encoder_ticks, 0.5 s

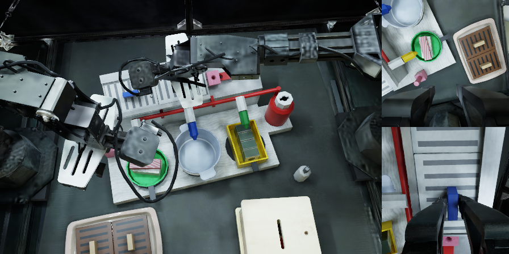R joints -7 21 -15 -20 68 -13, 128 38 178, 35 22 -91, 90 17 39, 12. L joints -16 -9 7 0 91 -1, -81 180 255, -1 -2 -100, -96 27 0, 29. Camera -283 18 805, 42 0 -91, -5 -100 -2
1964,2290,1873,1820,2826,1899,12,1869,1942,2126,2043,3079,2035,29

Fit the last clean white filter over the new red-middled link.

1981,2289,1920,1780,2786,1946,0,1869,1942,2126,2043,3079,2035,29
